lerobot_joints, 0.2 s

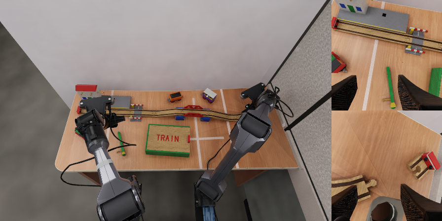R joints -39 117 -84 10 37 -68, 387 -445 59, 38 -19 -91, 34 -88 33, 56. L joints 28 63 -53 -8 59 19, 243 245 199, 46 8 -88, 18 -98 0, 53. Camera -130 13 921, 50 -1 -86, -2 -100 0
{"right_j1.pos": -39.4, "right_j2.pos": 117.4, "right_j3.pos": -84.0, "right_j4.pos": 9.6, "right_j5.pos": 36.8, "right_j6.pos": -68.1, "right_grip.pos": 56, "left_j1.pos": 27.9, "left_j2.pos": 63.3, "left_j3.pos": -52.6, "left_j4.pos": -8.1, "left_j5.pos": 58.5, "left_j6.pos": 19.2, "left_grip.pos": 53}

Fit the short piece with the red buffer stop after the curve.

{"right_j1.pos": -42.2, "right_j2.pos": 118.5, "right_j3.pos": -84.8, "right_j4.pos": 17.8, "right_j5.pos": 31.3, "right_j6.pos": -55.9, "right_grip.pos": 56, "left_j1.pos": 27.9, "left_j2.pos": 63.3, "left_j3.pos": -52.6, "left_j4.pos": -8.1, "left_j5.pos": 58.5, "left_j6.pos": 19.2, "left_grip.pos": 54}
